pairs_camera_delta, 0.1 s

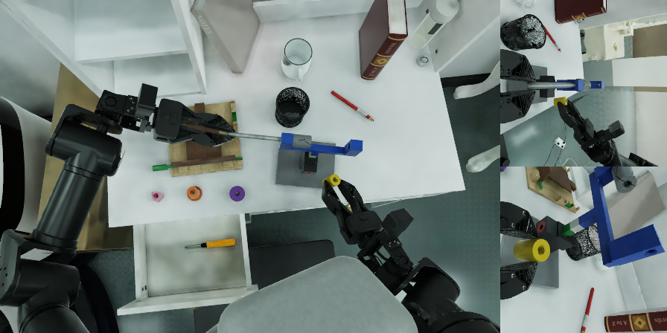R 209 42 916, -36 -72 59, 92 -15 37, 30. L -46 -72 805, 94 17 31, -11 97 -20, 9. Camera 1003, 0 -20 -98

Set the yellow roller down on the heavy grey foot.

R: position x=+3 y=-1 z=+11 rotation rx=+3.6 ry=+6.8 rz=-6.0 grip=-30 | L: rotation rx=+0.0 ry=+0.0 rz=+0.0 grip=-9
